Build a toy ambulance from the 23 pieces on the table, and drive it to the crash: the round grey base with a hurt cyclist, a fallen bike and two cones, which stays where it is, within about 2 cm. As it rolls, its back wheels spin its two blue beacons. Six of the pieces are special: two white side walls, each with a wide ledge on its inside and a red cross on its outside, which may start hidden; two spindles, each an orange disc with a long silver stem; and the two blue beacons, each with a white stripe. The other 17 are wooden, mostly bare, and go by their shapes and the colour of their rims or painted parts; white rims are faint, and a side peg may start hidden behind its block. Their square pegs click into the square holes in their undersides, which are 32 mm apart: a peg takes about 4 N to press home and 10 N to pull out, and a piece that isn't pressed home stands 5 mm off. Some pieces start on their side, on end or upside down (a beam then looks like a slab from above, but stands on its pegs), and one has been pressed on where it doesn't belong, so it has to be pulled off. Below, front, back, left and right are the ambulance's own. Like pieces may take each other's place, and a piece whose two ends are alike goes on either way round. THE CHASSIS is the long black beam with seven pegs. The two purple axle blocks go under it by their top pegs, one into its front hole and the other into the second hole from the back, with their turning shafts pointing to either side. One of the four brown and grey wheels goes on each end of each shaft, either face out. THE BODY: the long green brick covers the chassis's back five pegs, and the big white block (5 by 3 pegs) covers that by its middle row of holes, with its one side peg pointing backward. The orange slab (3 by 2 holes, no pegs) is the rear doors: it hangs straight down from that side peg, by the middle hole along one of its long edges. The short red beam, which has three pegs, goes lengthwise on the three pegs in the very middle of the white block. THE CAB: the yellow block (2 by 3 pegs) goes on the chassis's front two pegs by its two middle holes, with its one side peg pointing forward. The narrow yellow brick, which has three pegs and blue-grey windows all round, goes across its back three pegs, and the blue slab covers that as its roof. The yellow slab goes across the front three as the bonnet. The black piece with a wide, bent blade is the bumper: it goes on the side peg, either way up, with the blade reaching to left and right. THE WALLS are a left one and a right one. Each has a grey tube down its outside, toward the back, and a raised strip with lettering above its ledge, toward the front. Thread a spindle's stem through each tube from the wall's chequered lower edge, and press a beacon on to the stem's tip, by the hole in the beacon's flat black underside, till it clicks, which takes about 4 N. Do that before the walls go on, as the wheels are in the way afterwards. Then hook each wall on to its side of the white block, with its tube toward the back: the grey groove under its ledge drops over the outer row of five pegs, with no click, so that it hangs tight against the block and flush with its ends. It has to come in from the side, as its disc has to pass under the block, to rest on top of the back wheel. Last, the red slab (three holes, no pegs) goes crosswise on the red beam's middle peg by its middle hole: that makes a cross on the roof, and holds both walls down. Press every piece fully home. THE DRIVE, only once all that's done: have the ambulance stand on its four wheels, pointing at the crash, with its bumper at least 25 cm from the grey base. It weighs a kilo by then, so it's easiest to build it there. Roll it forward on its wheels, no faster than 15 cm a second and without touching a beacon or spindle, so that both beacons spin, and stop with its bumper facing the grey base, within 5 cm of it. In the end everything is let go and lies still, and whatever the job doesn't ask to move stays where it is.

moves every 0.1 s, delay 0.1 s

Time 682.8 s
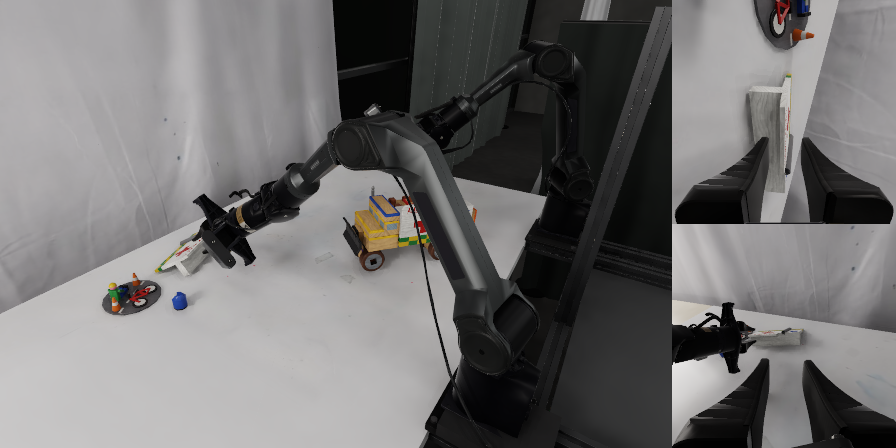C528 R497576462403522491497525597026 L433610430422555531445417510026

L489510503
L494507503
L496507504
L496506504
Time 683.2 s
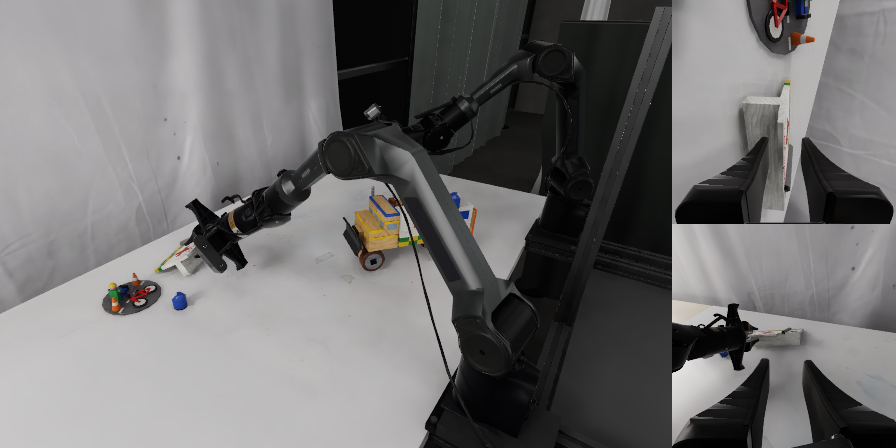C528 R497576462403522491497525597026 L428613431422554530446417510026

L495507504
L495507504
L495507504
L498505503
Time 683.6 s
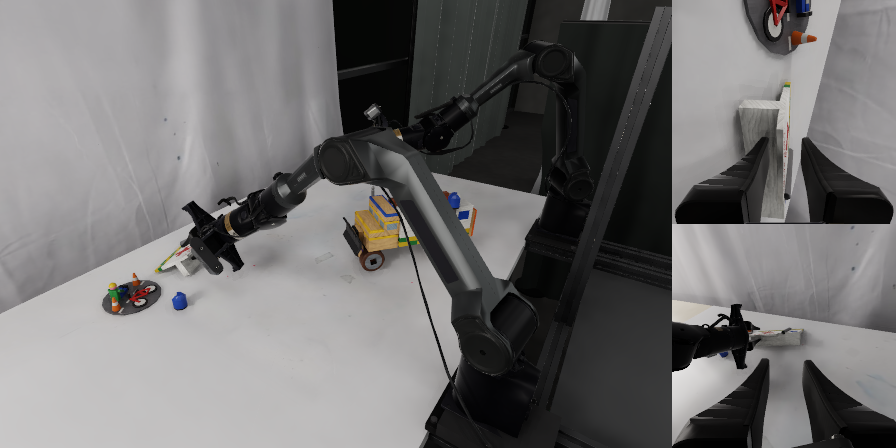C528 R497576462403522491497525597026 L426614431422554530446417510026

L500504503
L501502502
L502502502
L502502502
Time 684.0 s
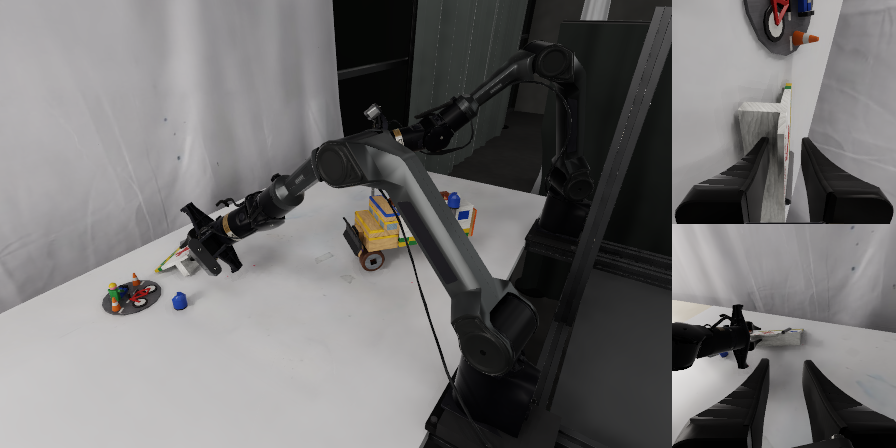C528 R497576462403522491497525597026 L426615431422555530446417510026

L502502502
L502502502
hold
hold
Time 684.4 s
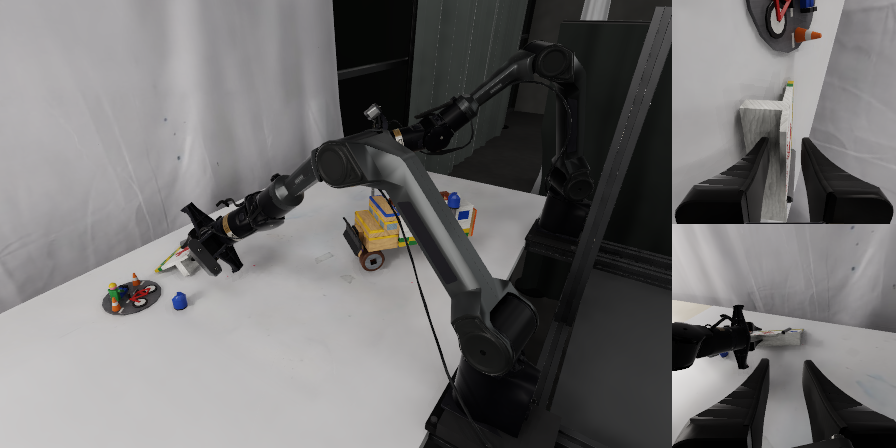C528 R497576462403522491497525597026 L426615432423555531445417510026

L500500500499499500473
L500500500499499500473
L500500500500499500488
L502503499500500500495
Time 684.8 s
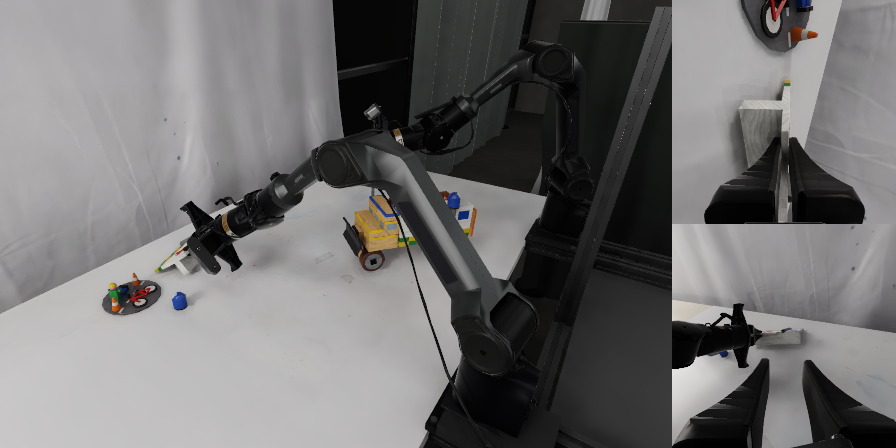C528 R497576462403522491497525597026 L426615432422555531445417511005

L502503499500500500495
L502503499499500499495
L502503499
L502503500
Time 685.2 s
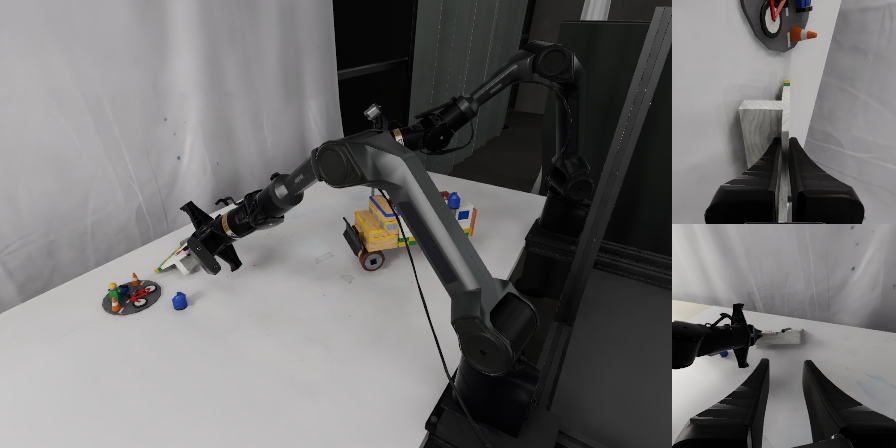C528 R497576462403522491497525597026 L426614432422555530445417510005

L502503500
L501503500
L501503500
L501503500
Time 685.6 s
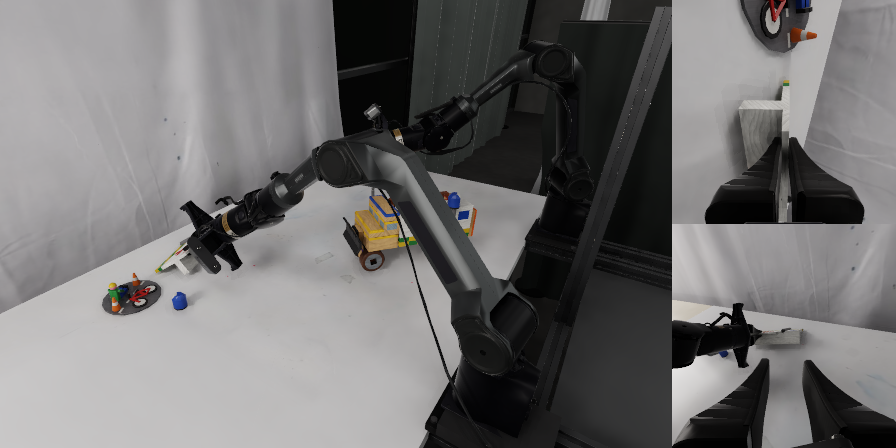C528 R497576462403522491497525597026 L426614432422555530445417510005

L501503500
L501503500
L500491498500500501495
L500480498500499502495
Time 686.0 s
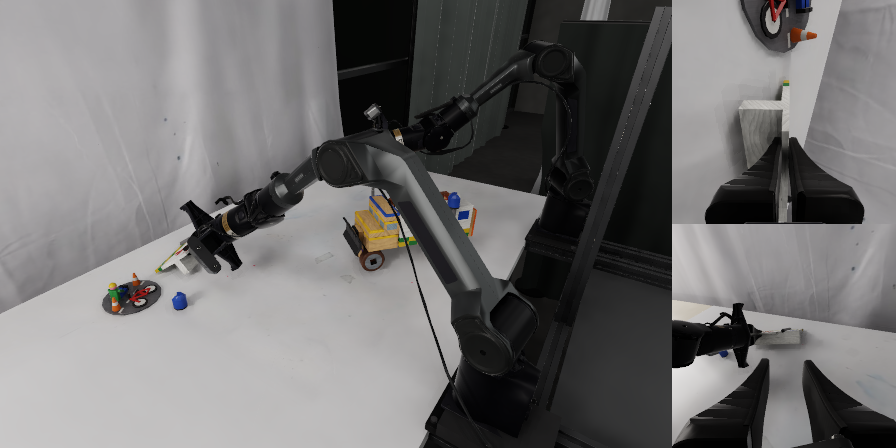C528 R497576462403522491497525597026 L426614432422555530445417510005

L504474496
L506468494
L510463493
L513458493502500503496
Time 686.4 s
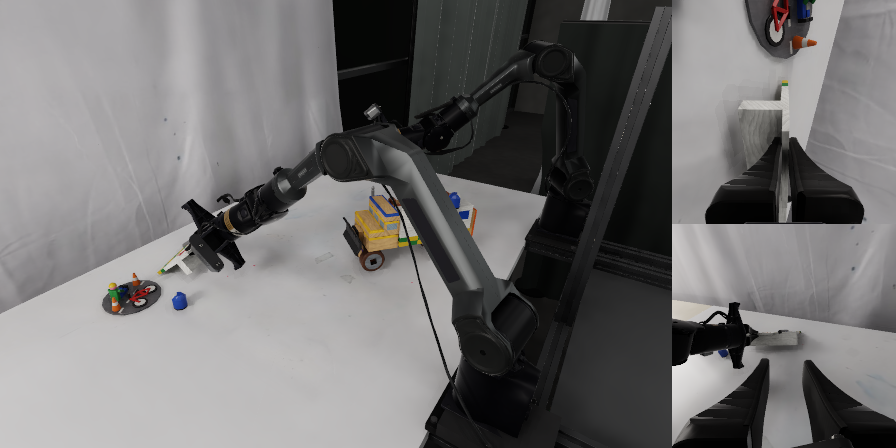C528 R497576462403522491497525597026 L428613429423558528443419512005

L508461497503500504496
L501465502504499505496
L497471504504499505496
L496475504504499504496
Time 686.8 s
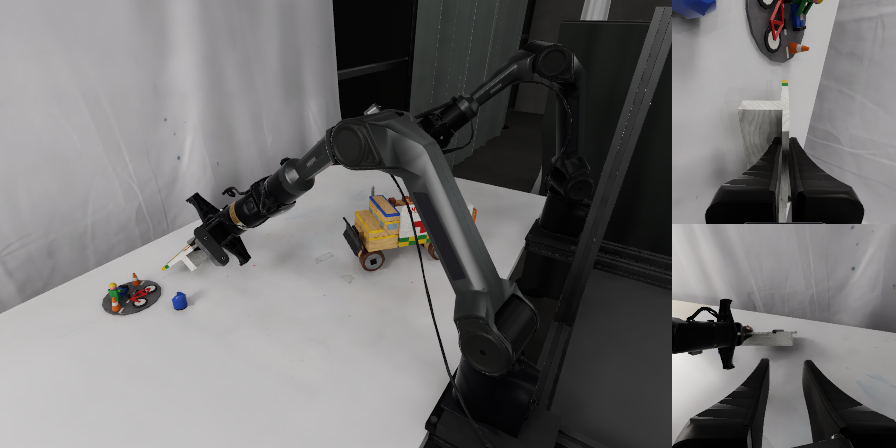C528 R497576462403522491497525597026 L432609427424559528443419514005

L496474504504499504496
L495474504505499504496
L495477504504499504496
L496484503503499503496
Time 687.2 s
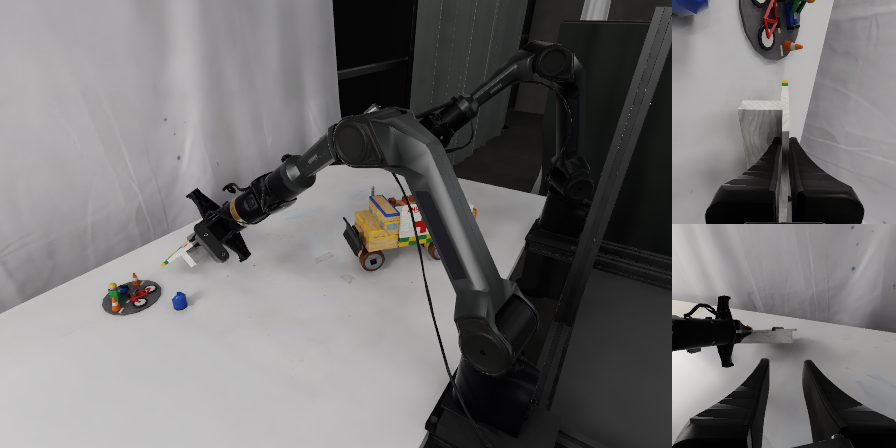C528 R497576462403522491497525597026 L432606427423557529444418513005

L497490502
L499495501
hold
hold
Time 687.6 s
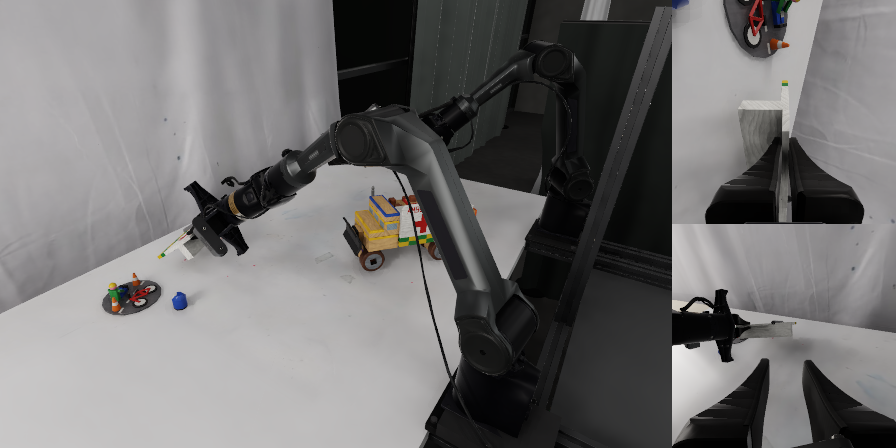C528 R497576462403522491497525597026 L431603428422555529445417511005

hold
hold
R498501506508499501530 L505494512500504503496
R496503512516499502530 L511488524500507506496
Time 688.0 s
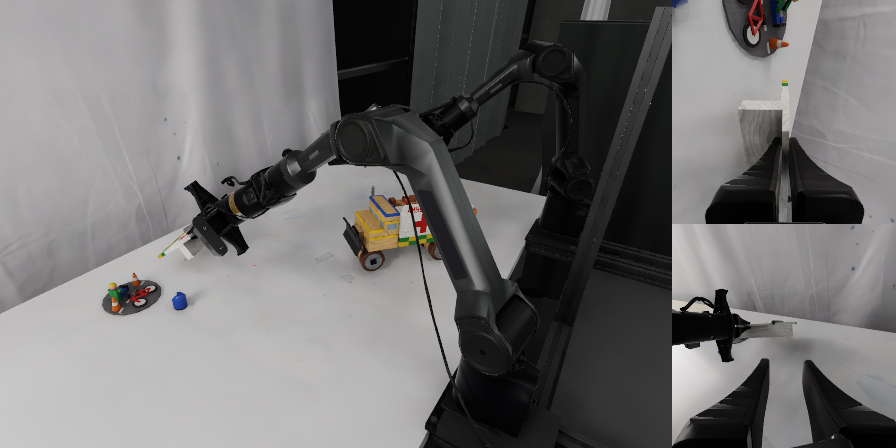C528 R497576462403522491497524597038 L431602429422555530446417511005

R495504514520498502517 L518484534501510508496
R494502514520498503500 L522482538501512509496
R494500512518498503500 L522483537501512508496
R495499511517497503500 L523486534501512508496
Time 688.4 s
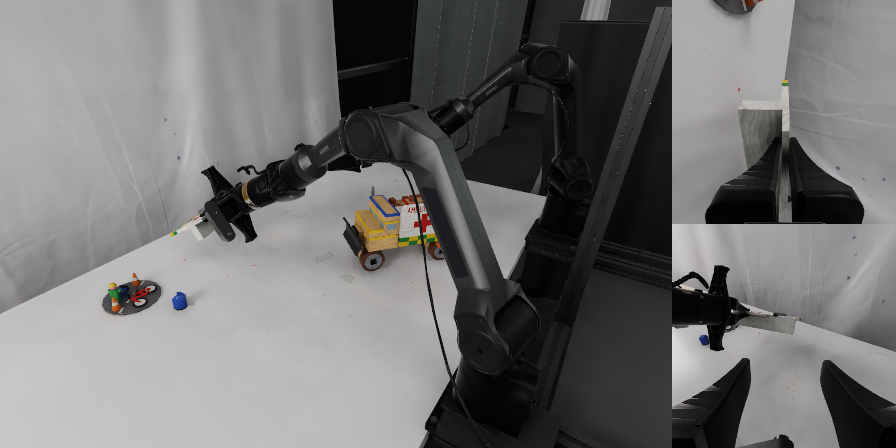C528 R496579466403523493495506600055 L436597439421547540455412515005

R495499511516497503500 L523488532501511507496
R496499511516497503500 L524488532501511507496
R497499509512498503500 L517493521500508505496
R497499509512499502500 L518493521500508505496
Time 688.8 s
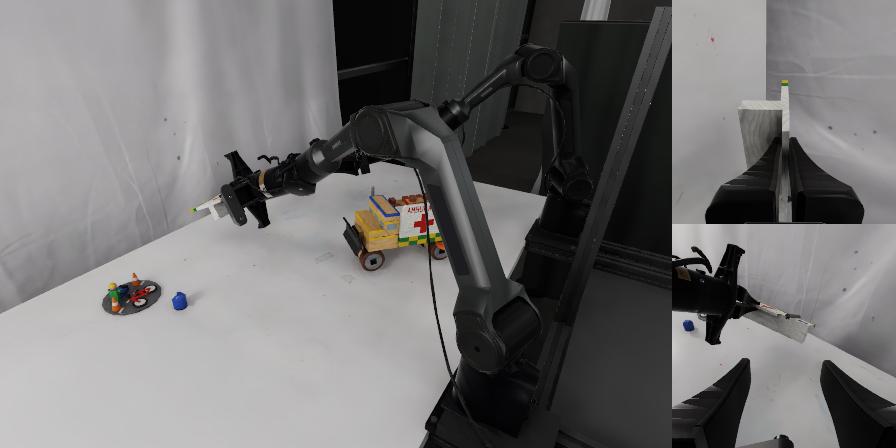C528 R495580469403523494491487599055 L445592452425540552465408520005

R496499509513499502500 L521491523501509505496
R496500511515498503500 L524489527502510506496
R497500510511499502500 L519492520501508504496
R496500511513498502500 L521493521501508504496
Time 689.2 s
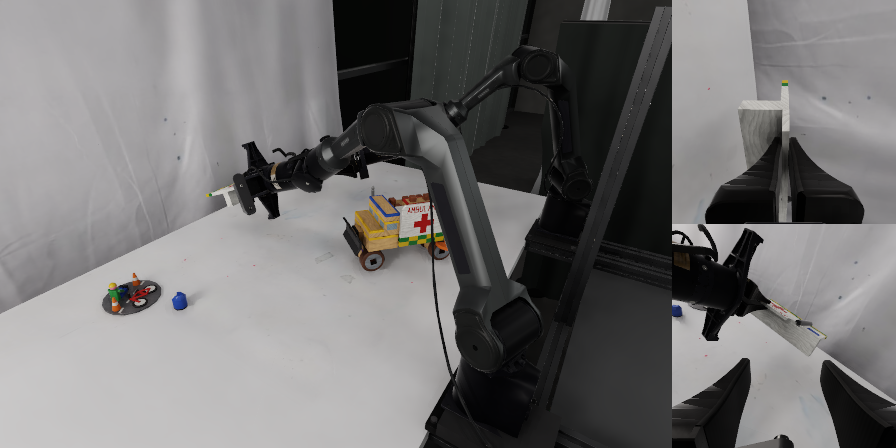C528 R494582472403523495489473596055 L452588461429535561472406521005

R496500511516498502500 L524492522501509505496
R496500511515498502500 L521492520502508504496
R496501512518498503500 L514495512501505503496
R495501514520497503500 L506498504
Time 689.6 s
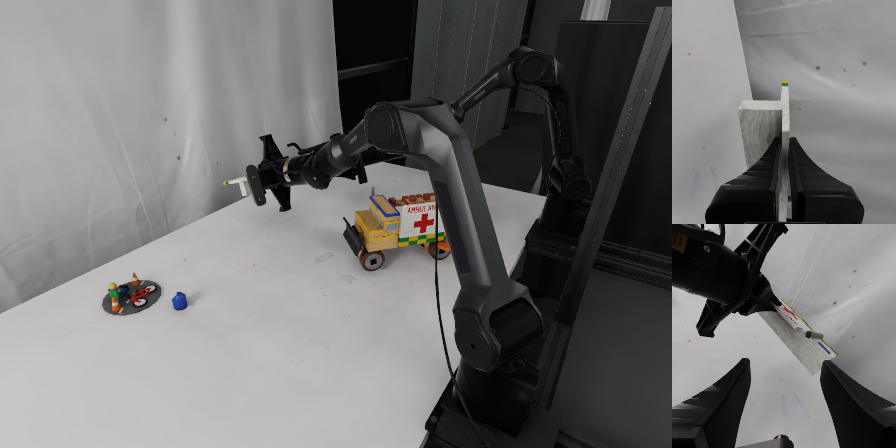C528 R494583474403523496487460591055 L458586467433532567477405523005

R495502515523496503500
R495503516524496503500 L497500497
R495503516525496502500 L497500496
R496503516525496502500 L497500496
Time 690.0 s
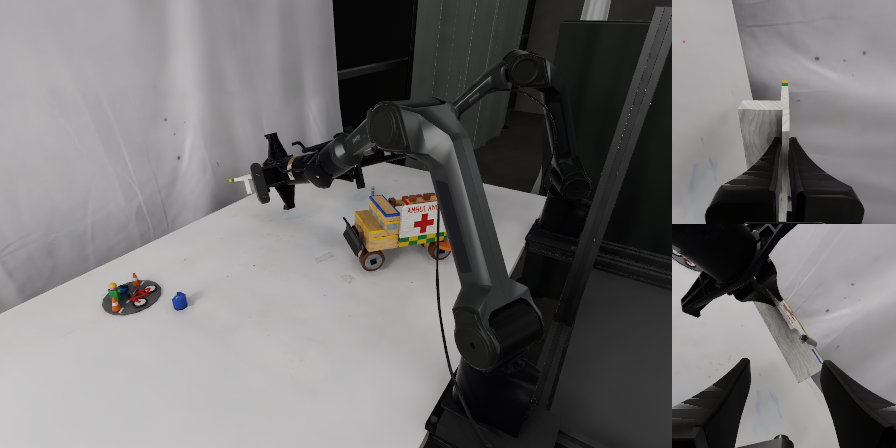C528 R492585479403522497483436575055 L459586468434532568478405523005

R496503517525497502500 L497500497
R496503517525497503500 L498501497
R496503517525496503500 L498501498
R496503517524496502500 L498502498
